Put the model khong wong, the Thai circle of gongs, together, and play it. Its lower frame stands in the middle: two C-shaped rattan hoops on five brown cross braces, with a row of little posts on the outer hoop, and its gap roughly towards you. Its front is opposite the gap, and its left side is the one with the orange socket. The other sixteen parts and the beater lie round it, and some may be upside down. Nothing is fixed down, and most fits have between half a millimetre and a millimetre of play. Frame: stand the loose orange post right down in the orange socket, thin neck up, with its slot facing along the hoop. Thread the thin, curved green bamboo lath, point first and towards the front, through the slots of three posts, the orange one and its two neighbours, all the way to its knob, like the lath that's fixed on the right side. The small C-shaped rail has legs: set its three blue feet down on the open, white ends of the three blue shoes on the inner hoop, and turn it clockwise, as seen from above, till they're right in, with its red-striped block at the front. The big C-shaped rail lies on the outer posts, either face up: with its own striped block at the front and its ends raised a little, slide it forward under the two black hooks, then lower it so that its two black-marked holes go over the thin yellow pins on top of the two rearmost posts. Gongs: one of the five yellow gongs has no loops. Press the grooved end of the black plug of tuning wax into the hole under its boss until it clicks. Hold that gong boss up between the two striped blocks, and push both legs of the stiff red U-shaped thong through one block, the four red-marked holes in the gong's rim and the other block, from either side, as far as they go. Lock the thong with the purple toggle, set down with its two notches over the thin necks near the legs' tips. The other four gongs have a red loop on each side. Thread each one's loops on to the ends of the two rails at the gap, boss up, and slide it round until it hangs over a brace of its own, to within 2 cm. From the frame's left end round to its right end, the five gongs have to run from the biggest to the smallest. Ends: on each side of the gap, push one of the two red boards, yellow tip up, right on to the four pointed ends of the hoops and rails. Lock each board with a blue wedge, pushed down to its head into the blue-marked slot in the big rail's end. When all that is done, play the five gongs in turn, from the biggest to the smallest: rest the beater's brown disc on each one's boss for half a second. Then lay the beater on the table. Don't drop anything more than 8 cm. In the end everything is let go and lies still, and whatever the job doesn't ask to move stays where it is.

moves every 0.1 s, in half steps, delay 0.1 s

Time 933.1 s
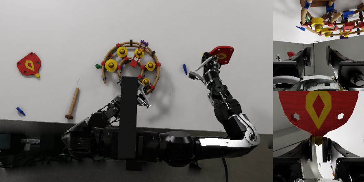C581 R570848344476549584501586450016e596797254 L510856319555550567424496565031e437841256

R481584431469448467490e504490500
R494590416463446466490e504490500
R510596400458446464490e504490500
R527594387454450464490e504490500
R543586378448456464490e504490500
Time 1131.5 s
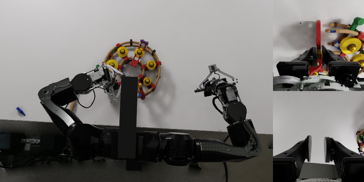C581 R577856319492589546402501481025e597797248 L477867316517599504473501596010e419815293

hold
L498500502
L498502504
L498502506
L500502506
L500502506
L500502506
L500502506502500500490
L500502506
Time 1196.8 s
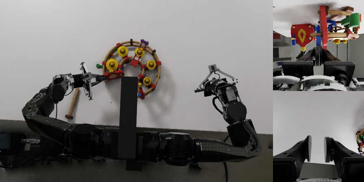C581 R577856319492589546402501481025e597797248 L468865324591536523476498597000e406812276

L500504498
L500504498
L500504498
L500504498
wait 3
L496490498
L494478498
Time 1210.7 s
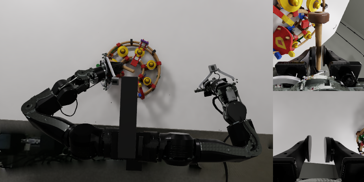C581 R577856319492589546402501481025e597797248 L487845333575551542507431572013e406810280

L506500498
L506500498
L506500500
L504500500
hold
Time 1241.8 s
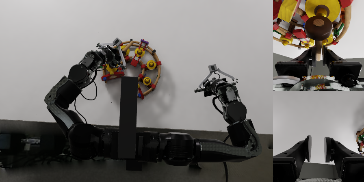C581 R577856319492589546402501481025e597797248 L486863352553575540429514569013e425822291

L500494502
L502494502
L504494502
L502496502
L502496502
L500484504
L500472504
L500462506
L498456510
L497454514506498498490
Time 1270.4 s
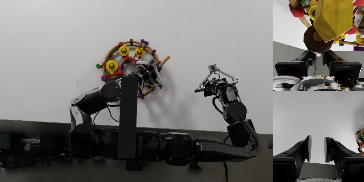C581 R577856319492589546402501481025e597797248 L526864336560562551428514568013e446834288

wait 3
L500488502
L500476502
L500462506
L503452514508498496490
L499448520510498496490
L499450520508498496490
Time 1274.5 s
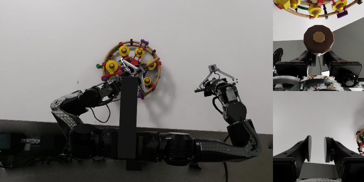C581 R577856319492589546402501481025e597797248 L507844327569547555452473583013e423826281

L416554355511558530490e396442416
L424546349503558526490e411434426
L432536357495552524490e429434439
L443526380491540520490e448442456
L463516421491526512490e469460473
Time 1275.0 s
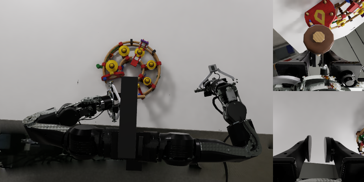C581 R577856319492589546402501481025e597797248 L492852295578558524500462592013e405815266

L480512461494512506490e486480489
L493506484
L498504490
L500502492
L500504492
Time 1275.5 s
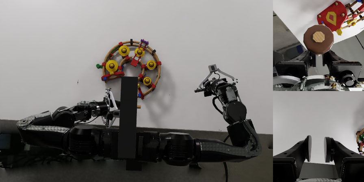C581 R577856319492589546402501481025e597797248 L490853291578560519506463593013e402811264

L500504492
L498502494
hold
hold
hold
hold
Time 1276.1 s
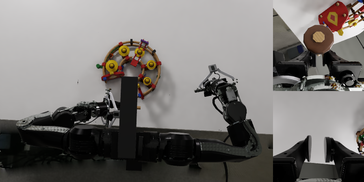C581 R577856319492589546402501481025e597797248 L489853290577561518506464593013e402811263

L498510500496498502490e502502500
L490534502488496503490e504506500
L478564503478492505490e506510498
L466592501468486507490e508514496
L460602498464484506490e510518496
L456602494464482506490e512518496
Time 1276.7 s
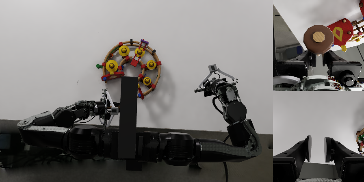C581 R577856319492589546402501481025e597797248 L483868291574566513499482598013e402813263

L454592492468482505490e510518496
L462574490474484503490e510514496
L476548493484490503490e506510498
L492520494492496500490e504506500
L502504498
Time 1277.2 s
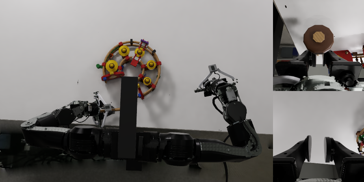C581 R577856319492589546402501481025e597797248 L475883290570570509488499599013e404815262

hold
hold
hold
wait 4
L500504500
L500508500
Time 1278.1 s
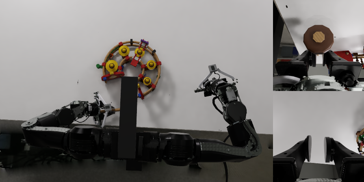C581 R577856319492589546402501481025e597797248 L475883290571570509488500599013e404816262

L500510500
L502508498
L502508498
L500508498
L498506500
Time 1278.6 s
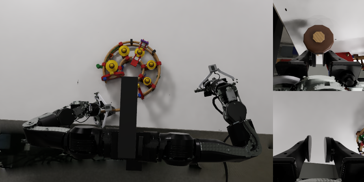C581 R577856319492589546402501481025e597797248 L476885289571570509487501599013e405817262

L500504500
L500506500
L500506500
L500506500
L500506500
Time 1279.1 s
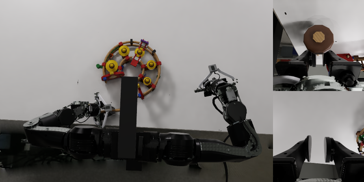C581 R577856319492589546402501481025e597797248 L476887289571570508487501599013e406817262

L500506500
L500506498
L500506500
L500506500
L500506500
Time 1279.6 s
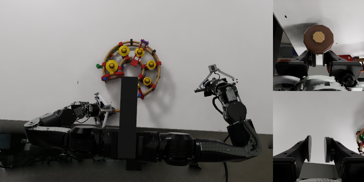C581 R577856319492589546402501481025e597797248 L476888289571570508488501599013e406818262

hold
hold
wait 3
L500500500500500500516
L500500500500500500516
L500500502500500500513
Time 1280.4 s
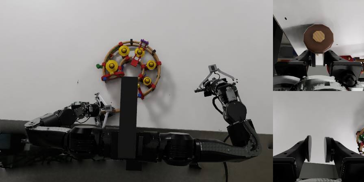C581 R577856319492589546402501481025e597797248 L476888289571570508488501599026e406818262

hold
hold
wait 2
L498488500
L496476500
L494468500
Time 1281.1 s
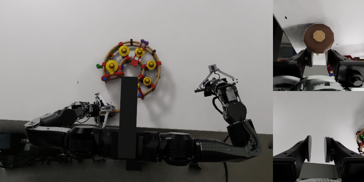C581 R577856319492589546402501481025e597797248 L476887288572569508488502599027e406817262

L486470503
L486468505
L488468506
L488468506
L488466506
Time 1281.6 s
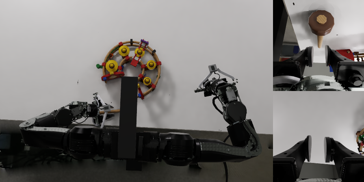C581 R577856319492589546402501481025e597797248 L474879288572569507488502599027e402812262

L488466506
L488468506
L492480506
L494490504
L496496504
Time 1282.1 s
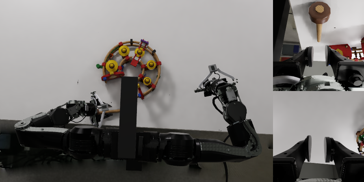C581 R577856319492589546402501481025e597797248 L473875288571570507488502599027e400809261

L496496504
L498496504
L498496504
L498498502
hold
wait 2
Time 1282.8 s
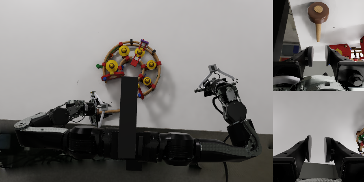C581 R577856319492589546402501481025e597797248 L473874289571570508488501599027e400809261

hold
hold
hold
hold
hold
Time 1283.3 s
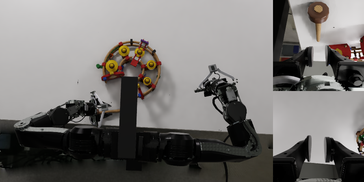C581 R577856319492589546402501481025e597797248 L473874289571570508488501599027e400809261

hold
hold
hold
hold
hold
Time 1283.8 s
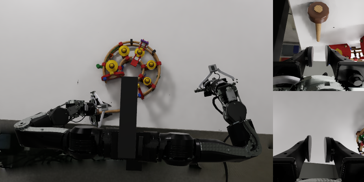C581 R577856319492589546402501481025e597797248 L473874289571570508488501599027e400809261

done
